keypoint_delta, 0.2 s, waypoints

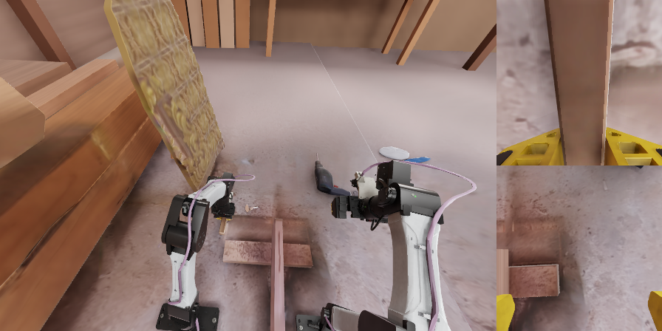R 340 534 313, 3 90 44, 100 0 -8, 94. L -98 804 434, 0 100 -1, 100 0 -8, 24. Camera 842, 1 72 69, 100 -1 0

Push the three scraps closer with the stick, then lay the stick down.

R500500500496500501505500500 L500517502489500501513500499
